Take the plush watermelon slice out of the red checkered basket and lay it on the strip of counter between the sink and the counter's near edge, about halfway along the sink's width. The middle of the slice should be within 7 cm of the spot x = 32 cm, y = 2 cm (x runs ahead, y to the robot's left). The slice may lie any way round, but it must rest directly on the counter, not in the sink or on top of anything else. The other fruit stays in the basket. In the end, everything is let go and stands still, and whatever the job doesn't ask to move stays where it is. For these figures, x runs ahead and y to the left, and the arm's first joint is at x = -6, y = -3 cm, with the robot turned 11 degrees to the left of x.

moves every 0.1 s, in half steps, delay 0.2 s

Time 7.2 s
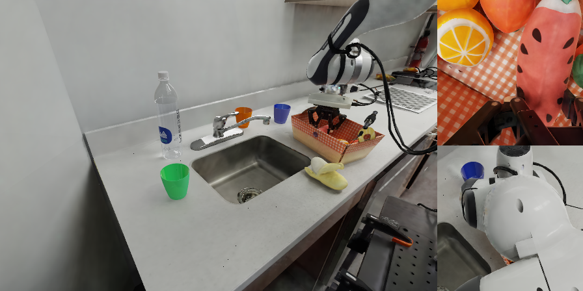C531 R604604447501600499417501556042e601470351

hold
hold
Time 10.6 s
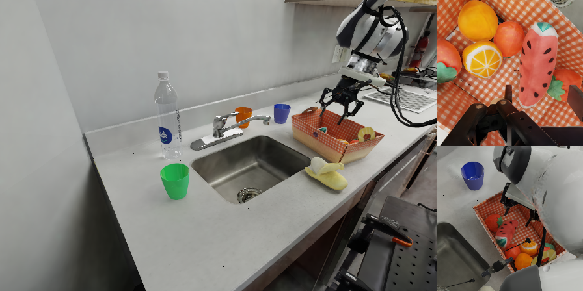C531 R603585439464592485415474546064e614463346

R494516496487496513500
R496512498491496510500
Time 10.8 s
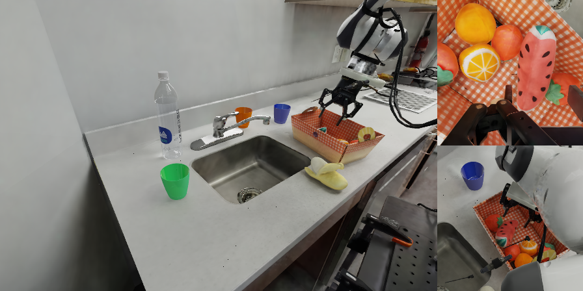C531 R602586439461591483416472546064e614464348

R498506500492498506500
R496502500494498504500
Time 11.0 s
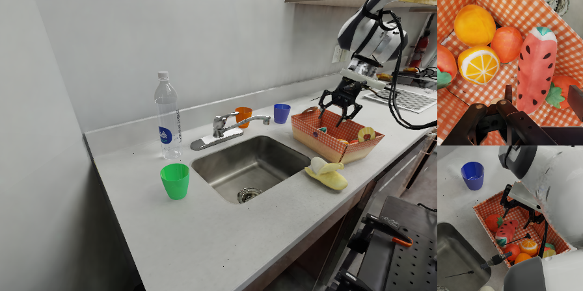C531 R602587439458589481416470546064e615465349

R496498498494500502500
R496498498
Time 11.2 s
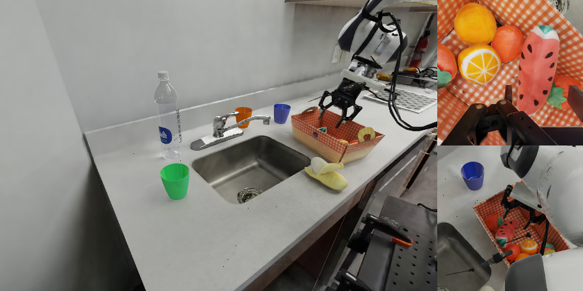C531 R602588439458589481416470545064e615466350

hold
hold
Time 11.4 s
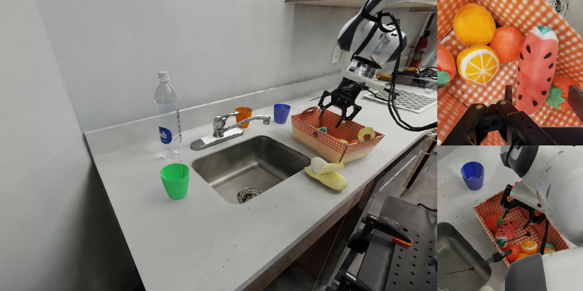C531 R601587439457588480416470545064e615466350

hold
hold
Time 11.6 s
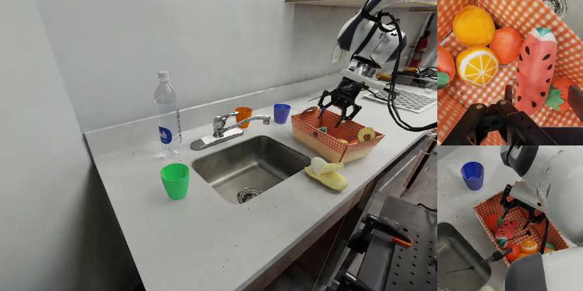C531 R601587439457588479416469545064e615467350

hold
hold
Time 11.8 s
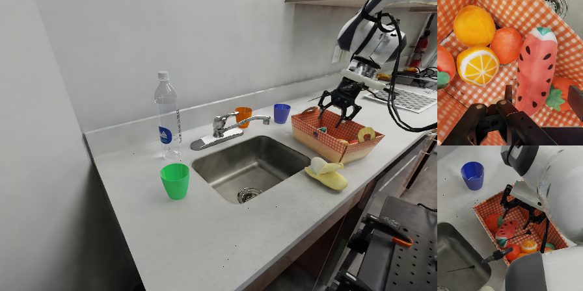C531 R601588439457588479416470545064e615467351

hold
hold
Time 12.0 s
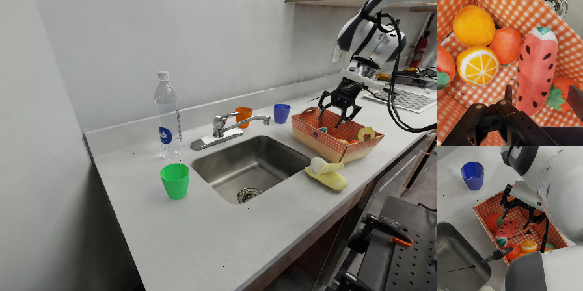C531 R601588439457588479416470546064e615467351

hold
hold
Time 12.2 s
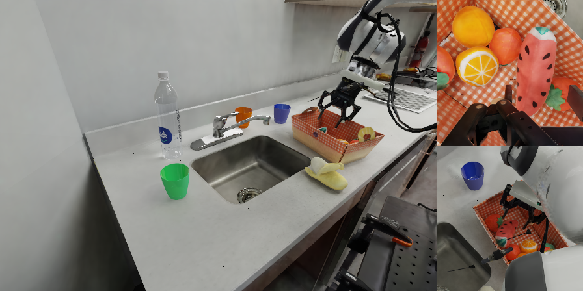C531 R601588439457588479417470546064e615467351

R492518498
R482538495
R474558491
R470572490
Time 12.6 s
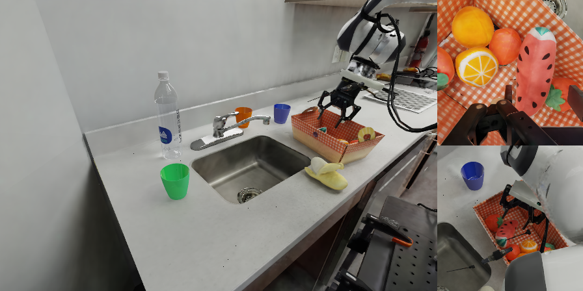C531 R601588438457587478417470546064e615468351

R472570491
R476564491
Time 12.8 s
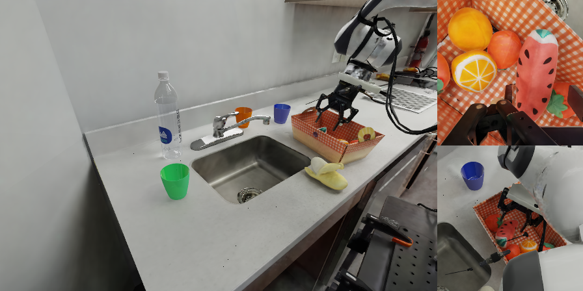C531 R599590438457587477416471546064e615468352

R483548489
R487536489506500498500
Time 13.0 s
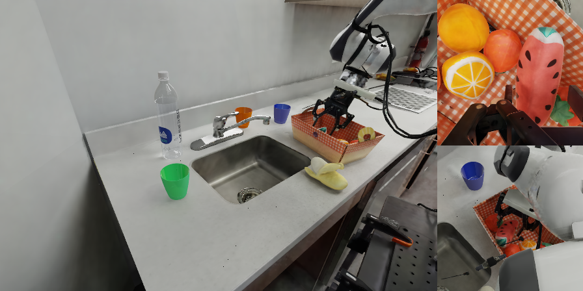C531 R596596437457587476417471547064e614471354

R494522494508500498460
R498512496508498500460
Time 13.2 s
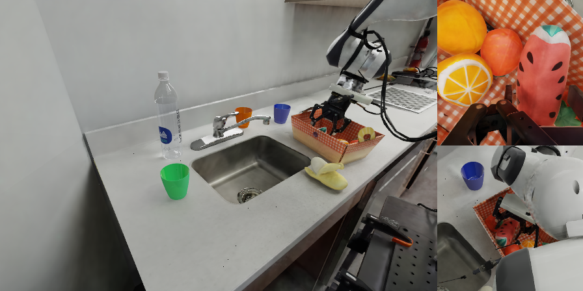C531 R595600436457587476417471547064e613472355

R500508496508498500460
R500506496508498500460
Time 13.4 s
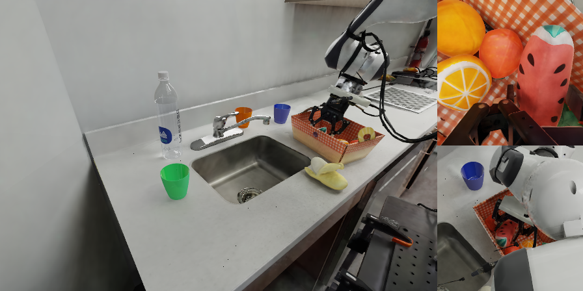C531 R594601436457587476417472547056e613472355

R502506496506498500460
R502506496506498498460
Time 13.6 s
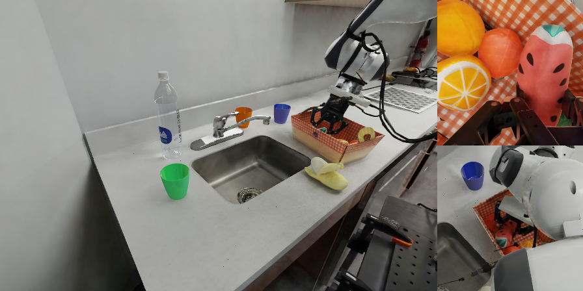C531 R594601436457587476417471547042e613472355

R502506494506500498460
R500504494
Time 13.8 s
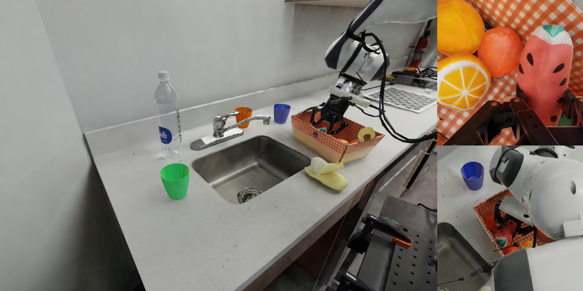C531 R594601436456587476417471547042e613472355

R500502494
R502502494
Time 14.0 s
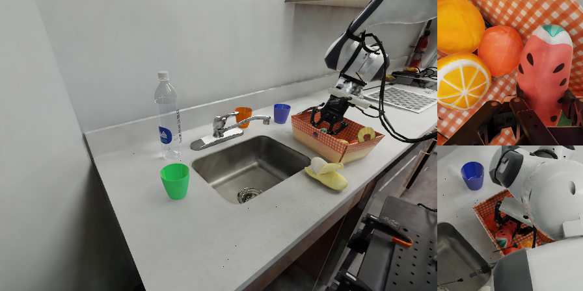C531 R594602436456587477417470546042e613472355

R502502494
R506490492
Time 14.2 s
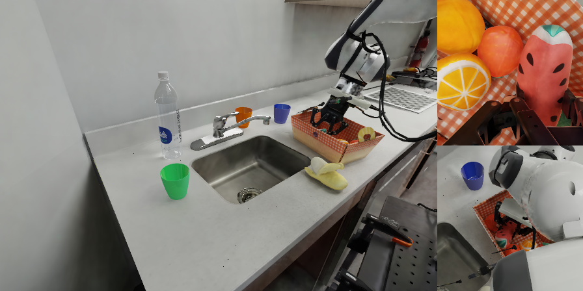C531 R594602436457588479417470546042e612472355

R513478491
R518454493
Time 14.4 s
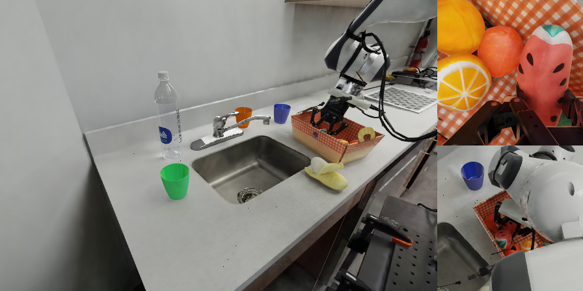C531 R594602436457588479417470546042e612471354

R524434495
R522404495503498490490
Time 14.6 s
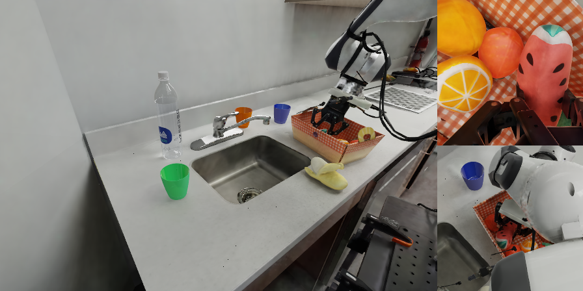C531 R595601436457588480417470546042e612471354

R521382491507496480490
R509366486512498467490
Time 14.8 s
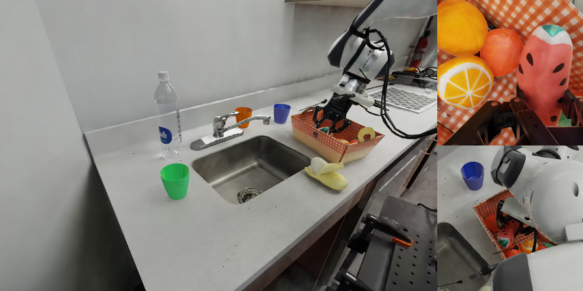C531 R596598436457588481417470546042e612469352

R497362484514500459490
R483374481519502453490
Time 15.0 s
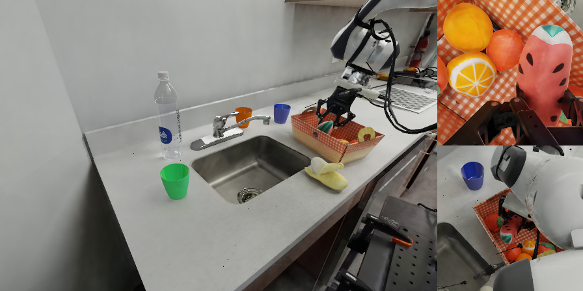C531 R598591436462591483414473544042e612465348

R475388479521502453490
R483426481516504467490
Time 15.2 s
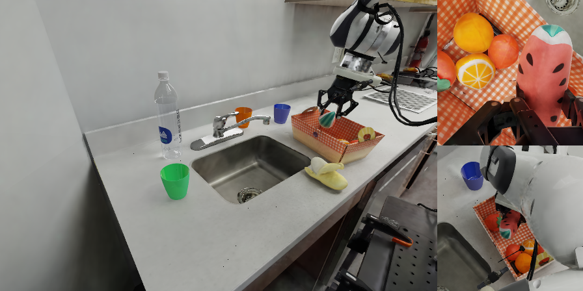C531 R598584436469594485412478542042e611461343

R497458488509504480490
R514482497505506490490
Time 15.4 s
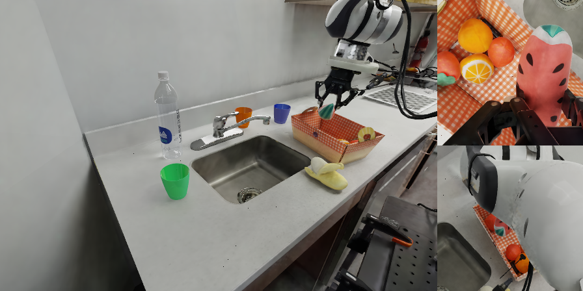C531 R595574435483598491409488540042e610455334

R526492505502506492490
R524494509500506492490
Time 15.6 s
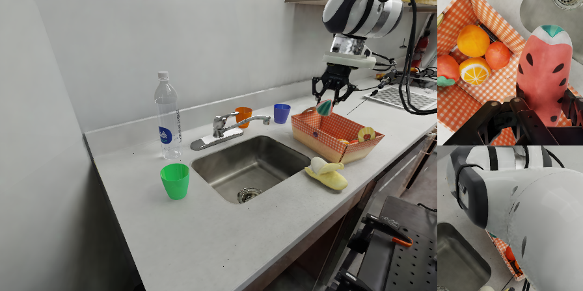C531 R592571433486599493409490540042e609453330

R515490511500504494490
R507488510
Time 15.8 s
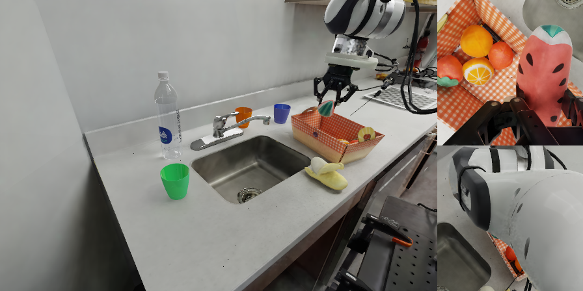C531 R594571432487599493409491541042e610452329

R503488510
R501490510
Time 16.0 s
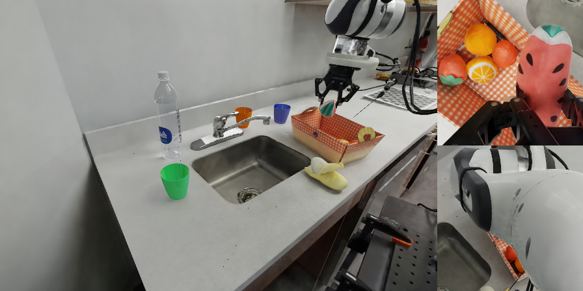C531 R595571432488599494409492541042e610452329

R500494508
R500498504
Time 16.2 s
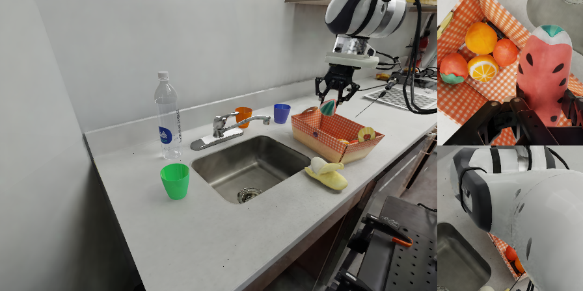C531 R595570433489599494410492542042e610452329

hold
hold
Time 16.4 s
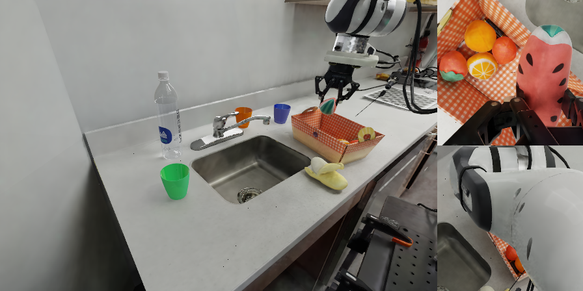C531 R595570434489599495410492542042e610452329

R498502498
R498502498
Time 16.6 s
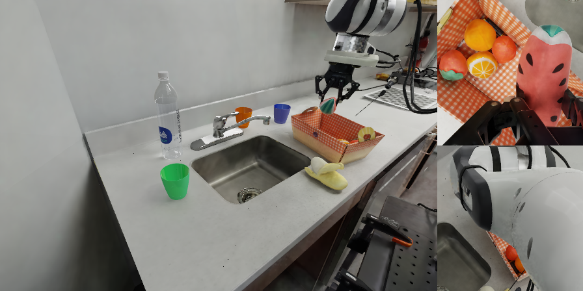C531 R595569434489599495410492542042e610452329

R498502498
R498504500
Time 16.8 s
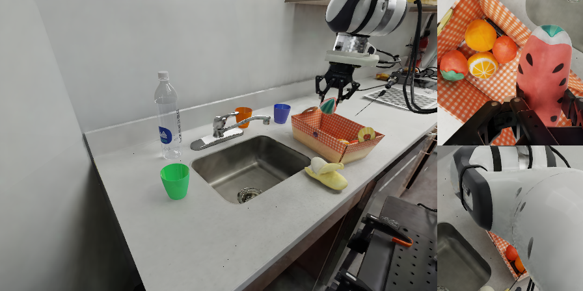C531 R596569434489599495410492542042e610452329

hold
hold
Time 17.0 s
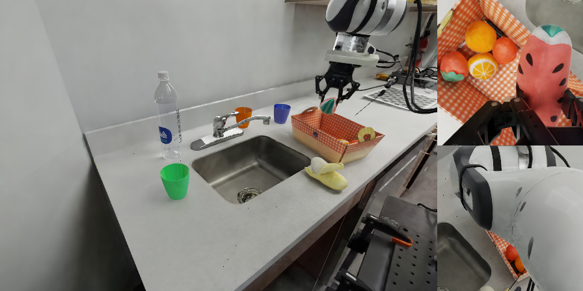C531 R595569433489599494410492542042e610452329

hold
hold
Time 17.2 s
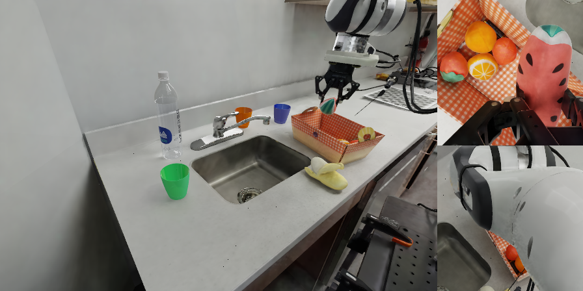C531 R595570433489599494410492542042e610452329

hold
hold
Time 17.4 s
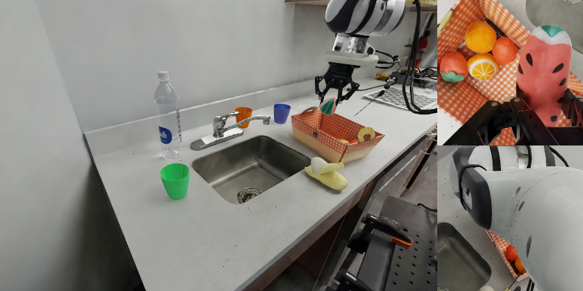C531 R595570433489599494410493542042e610452330

hold
R485496473500500498490
R471492448500500494490
R465490438
R454486417500500494490
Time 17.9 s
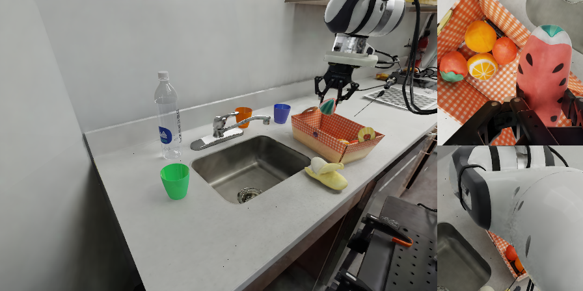C531 R595570433490599493409493542042e610452330

R453484403
R452484395502500494490
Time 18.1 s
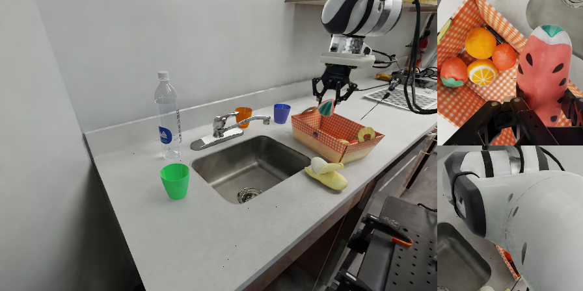C531 R592570430492599493409496541042e610451328

R465488412
R463492412506502496490
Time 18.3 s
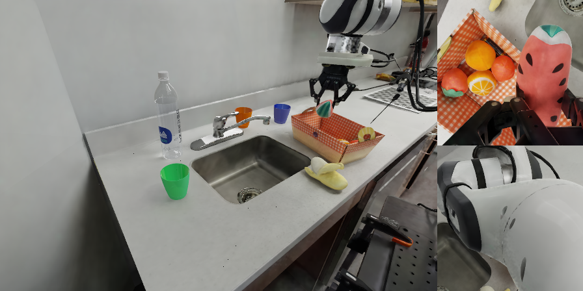C531 R589569425494599491409498541042e610450325

R461496410506502496490
R455498403506502496490
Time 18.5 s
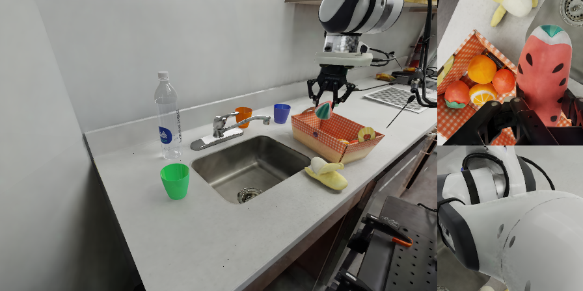C531 R585568419496600491409500541042e611448321

R462500420506500498490
R462502418506500498490
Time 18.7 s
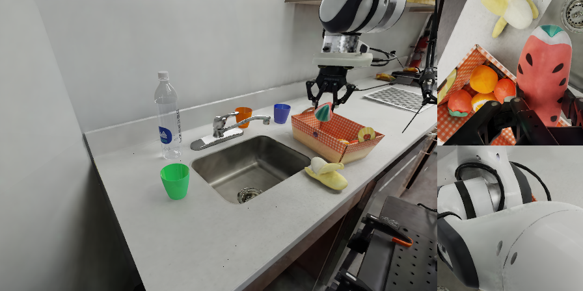C531 R583568414498600491409502541042e612447317

R463504414506500498490
R457508406506502498490
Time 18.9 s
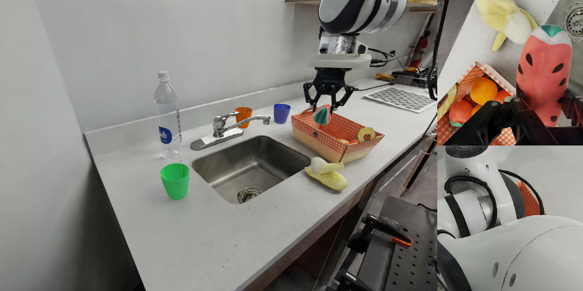C531 R580568409500600490409504540042e613446315

R462506422508502498490
R462510420508500498490
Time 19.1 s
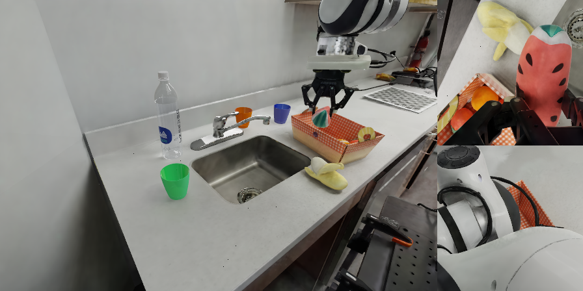C531 R577568403502600490409506540042e614445311

R460514416506500498490
R457518408506500498490
